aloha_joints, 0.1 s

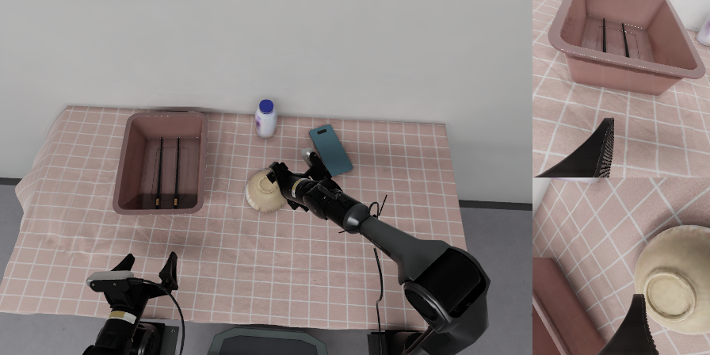R joints 38 110 -70 -4 19 85, 374 0 93, 45 37 -81, -53 -62 -58, 60. L joints -3 1 1 -1 27 -15, 165 284 129, 90 -10 -42, 1 -97 24, 100. Camera 48 36 877, 40 0 -92, 3 -100 2
[-0.056, 0.016, 0.016, -0.010, 0.470, -0.263, 1.00, 0.669, 1.917, -1.230, -0.062, 0.338, 1.476, 0.60]

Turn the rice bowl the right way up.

[-0.056, 0.016, 0.016, -0.010, 0.470, -0.263, 1.00, 0.681, 1.894, -1.207, -0.052, 0.367, 1.544, 0.60]
